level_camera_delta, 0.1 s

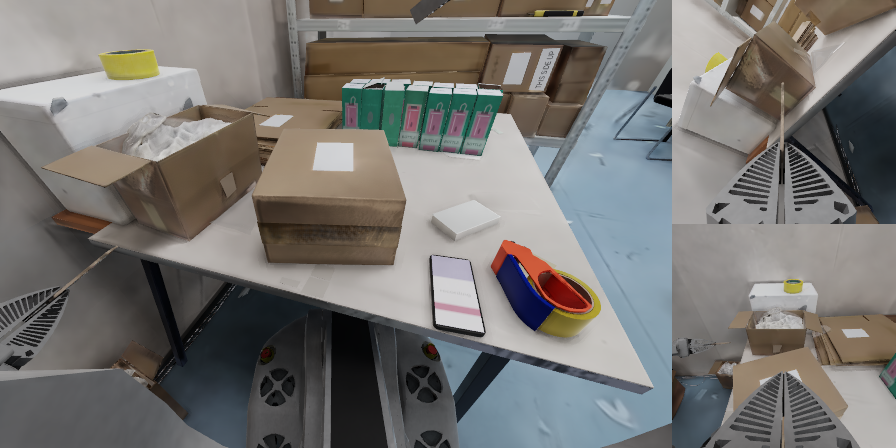R 122 9 490, -79 55 27, 33 2 94, 0. L -436 339 252, -15 26 95, 58 81 -13, 3. Base. Camera 1162, -1 63 78, 100 2 0

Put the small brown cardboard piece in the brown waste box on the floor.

R500500500 L459560497494490494497 B500500500
